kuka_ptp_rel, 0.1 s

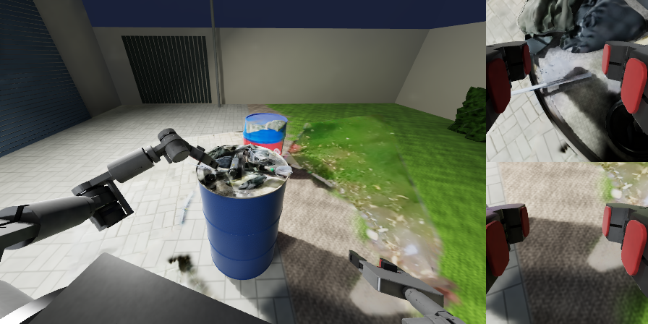R joints 103 -90 72 82 -14 -50 -156, 705 -417 657, 74 -2 -67, -1 -100 2, 106. L joints -140 -65 136 -83 -17 73 -25, 878 494 921, 71 11 -69, -15 -94 -31, 106. Torso joints 518. Base. Head 18 33. Camera 127 16 1470, 80 26 -54, 31 -95 0

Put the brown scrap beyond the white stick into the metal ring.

L: PTP_REL {A1 0.37, A2 0.00, A3 -0.04, A4 -0.04, A5 0.28, A6 -0.44, A7 -0.16}
